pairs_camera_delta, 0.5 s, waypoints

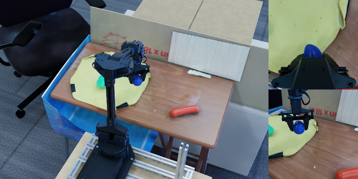R 10 -40 1380, 0 69 72, 96 -19 18, 38. Camera 1040, 0 -69 -73

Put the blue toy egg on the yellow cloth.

position x=-37 y=-12 z=+27 rotation rx=+0.1 ry=-0.1 rz=+1.4 grip=-12
